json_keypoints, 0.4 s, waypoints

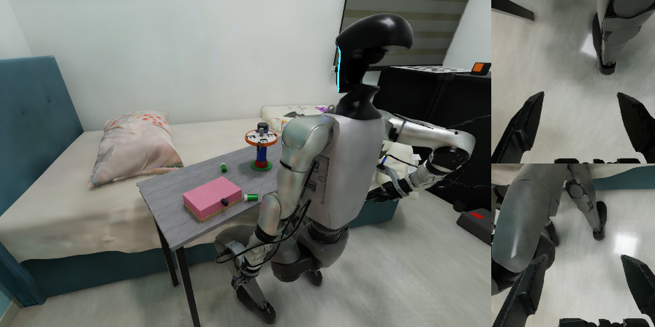R -45 -237 61, 60 27 -75, -17 -88 -44, 79. L 84 246 -138, 21 7 -98, 2 -100 -7, 79. Camera -272 501 563, 70 -51 -49, -59 -81 0
{"right": {"points": [-116.7, -268.8, 151.5, -36.6, -193.1, 82.9, -53.0, -280.7, 39.0]}, "left": {"points": [58.8, 237.7, -20.4, 84.6, 196.6, -140.9, 82.4, 295.7, -134.2]}}

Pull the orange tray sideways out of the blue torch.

{"right": {"points": [-115.0, -267.9, 175.1, -36.8, -188.6, 108.3, -50.7, -275.8, 62.6]}}
